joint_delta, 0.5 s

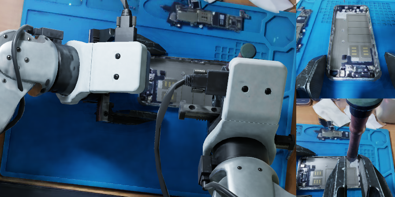R joints 8 -34 21 -47 61 43 -62, 226 -159 77, 75 -12 -65, -11 -99 6, 11. L joints -27 8 -28 26 12 1 -63, 225 -89 10, -8 -88 -47, -100 8 1, 64. Camera 156 4 708, 7 -12 -99, -1 -99 12

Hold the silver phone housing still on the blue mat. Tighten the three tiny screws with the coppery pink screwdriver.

R414416554521470582581489 L526565534345478597440514
